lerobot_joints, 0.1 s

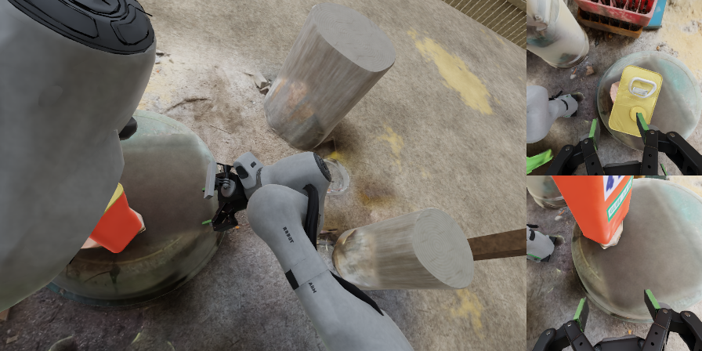R joints 6 8 23 -99 35 111 -88, 505 99 386, -15 57 -81, 97 26 0, 88. L joints 2 -15 -12 -82 23 62 -94, 387 332 633, -5 41 -91, 99 10 0, 62. Camera 292 112 1028, 48 -21 -85, 16 -93 32
{"right_j1.pos": 5.5, "right_j2.pos": 7.6, "right_j3.pos": 22.7, "right_j4.pos": -99.1, "right_j5.pos": 35.0, "right_j6.pos": 110.9, "right_j7.pos": -87.6, "right_grip.pos": 100, "left_j1.pos": 1.9, "left_j2.pos": -15.0, "left_j3.pos": -12.0, "left_j4.pos": -81.7, "left_j5.pos": 23.2, "left_j6.pos": 61.9, "left_j7.pos": -94.1, "left_grip.pos": 71}

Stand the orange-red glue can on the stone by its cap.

{"done": true}
